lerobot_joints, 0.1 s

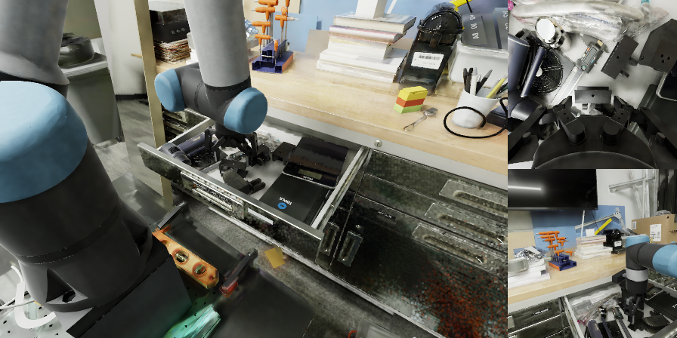R joints -185 -57 140 -173 -90 -28, 387 101 -99, 0 0 -100, 39 -92 0, 85. Camera -11 -295 339, 60 48 -64, 62 -79 -1
{"j1.pos": -184.9, "j2.pos": -57.1, "j3.pos": 140.3, "j4.pos": -173.2, "j5.pos": -90.0, "j6.pos": -28.1, "grip.pos": 100}

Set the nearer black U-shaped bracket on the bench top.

{"j1.pos": -184.8, "j2.pos": -53.5, "j3.pos": 139.9, "j4.pos": -176.4, "j5.pos": -90.0, "j6.pos": -28.1, "grip.pos": 100}
